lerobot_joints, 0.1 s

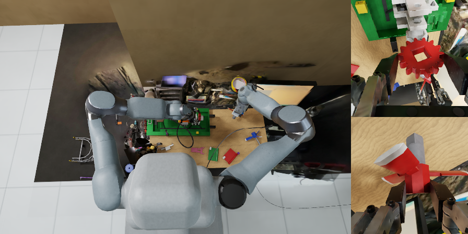R joints -140 -39 62 79 -13 24 -40, 467 -451 233, 3 -12 -99, 54 84 -9, 28. L joints -29 -76 88 -99 106 -31 -1, 406 -174 322, 14 -51 -85, 98 -3 18, 54. Camera 60 -28 1460, 29 0 -96, -3 -100 -1
{"right_j1.pos": -140.0, "right_j2.pos": -39.3, "right_j3.pos": 61.5, "right_j4.pos": 79.4, "right_j5.pos": -13.5, "right_j6.pos": 24.4, "right_j7.pos": -39.8, "right_grip.pos": 28, "left_j1.pos": -29.5, "left_j2.pos": -75.8, "left_j3.pos": 88.2, "left_j4.pos": -98.7, "left_j5.pos": 106.4, "left_j6.pos": -31.5, "left_j7.pos": -0.8, "left_grip.pos": 53}

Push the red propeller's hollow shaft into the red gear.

{"right_j1.pos": -135.7, "right_j2.pos": -30.1, "right_j3.pos": 63.9, "right_j4.pos": 86.6, "right_j5.pos": -5.2, "right_j6.pos": 21.0, "right_j7.pos": -38.4, "right_grip.pos": 13, "left_j1.pos": -30.3, "left_j2.pos": -76.1, "left_j3.pos": 89.0, "left_j4.pos": -98.8, "left_j5.pos": 105.9, "left_j6.pos": -30.9, "left_j7.pos": -0.5, "left_grip.pos": 39}
